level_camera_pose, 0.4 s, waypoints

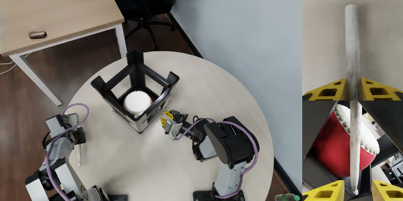R 39 782 367, -82 7 57, 35 -72 59, 27. L -352 843 311, -9 87 48, 98 0 20, 13. Camera 889, -2 87 50, 100 2 0
R510695342418507557535428559027 L412711328491587548598500520013

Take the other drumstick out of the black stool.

R510695342418506557535427559026 L410714330489586549598501520000
